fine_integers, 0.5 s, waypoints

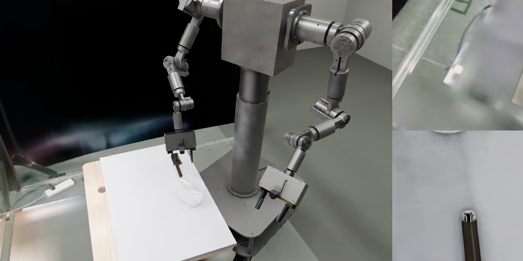R 345 -162 138, 19 33 -92, 79 -61 -5, 82. L 471 404 295, 72 2 -69, -2 -100 -5, 82. Base. Camera 1239 758 1201, -61 -56 -56, -68 73 0
34539,-16155,13820,-26007,-12555,-4755,8200,47088,40370,29493,-28608,561,-12133,8200,0,0,0

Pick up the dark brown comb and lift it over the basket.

28472,-26937,5819,-26746,-15026,-1820,8200,47112,40385,29519,-28596,565,-12158,8200,0,0,0
